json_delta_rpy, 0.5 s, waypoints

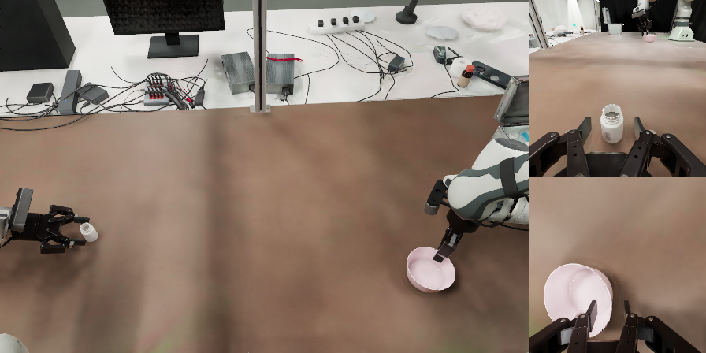R 318 -429 53, -19 15 -97, 75 -62 -24, 42. L 462 530 35, 8 -90 -42, -100 -9 1, 67. Camera -123 69 954, 63 -5 -78, -7 -100 0

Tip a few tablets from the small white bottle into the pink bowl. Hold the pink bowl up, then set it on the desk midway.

{"right": {"position": {"x": -2.6, "y": 3.3, "z": -14.5}, "rotation": {"roll": 0.1, "pitch": -0.1, "yaw": 0.1}, "grip": 0.00}, "left": {"position": {"x": 1.1, "y": -12.6, "z": -13.5}, "rotation": {"roll": 0.0, "pitch": -0.2, "yaw": -0.1}, "grip": 0.16}}
